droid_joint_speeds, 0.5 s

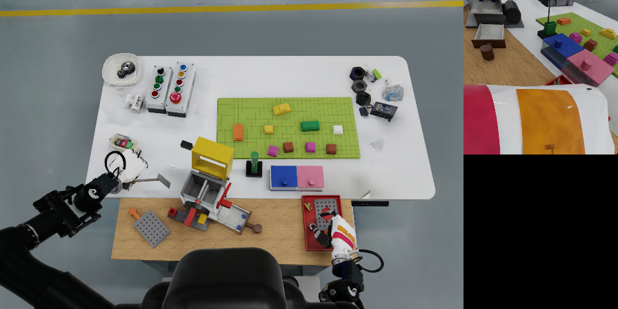R joints -35 -10 78 121 -117 -5 -30, 305 -273 74, 60 67 -43, 78 -61 13, 34, tips -71 110 181, -80 172 201, -69 120 145, -87 120 134, -108 124 127. L joints -88 58 31 -95 106 -2 6, 418 307 105, -15 6 -99, 91 -38 -16, 16, tips -1 144 169, 5 186 182, 17 144 132, 32 153 122, 53 161 116. Camera 19 -29 1207, 41 2 -91, 2 -100 -2

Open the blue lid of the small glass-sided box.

[0.11, 0.01, -0.01, -0.04, -0.11, 0.12, 0.06, 0.57, 0.000, 0.000, 0.000, 0.000, 0.000, 0.000, 0.000, 0.000, 0.000, 0.000, 0.000, 0.000, 0.000, 0.000, 0.000, -0.09, 0.09, -0.05, -0.04, -0.14, -0.03, -0.22, 0.99, 0.000, 0.000, 0.000, 0.000, 0.000, 0.000, 0.000, 0.000, 0.000, 0.000, 0.000, 0.000, 0.000, 0.000, 0.000]
